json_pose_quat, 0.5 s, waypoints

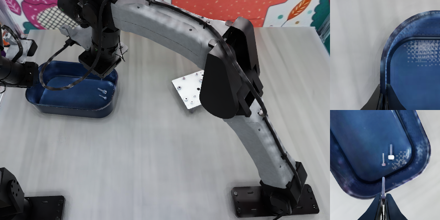R 313 113 141, 17 23 -96, 82 -58 0, 6. L 366 333 51, 45 -11 -89, -13 -99 5, 4. Camera -118 -12 636, 53 -5 -85, -5 -100 3
{"right": {"position": [0.313, 0.113, 0.141], "rotation": [0.066, -0.879, -0.454, -0.130], "gripper": 0.006}, "left": {"position": [0.366, 0.333, 0.051], "rotation": [0.041, 0.969, -0.058, 0.235], "gripper": 0.004}}

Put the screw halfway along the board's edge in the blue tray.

{"right": {"position": [0.305, 0.144, 0.052], "rotation": [0.074, -0.865, -0.476, -0.142], "gripper": 0.000}, "left": {"gripper": 0.001}}
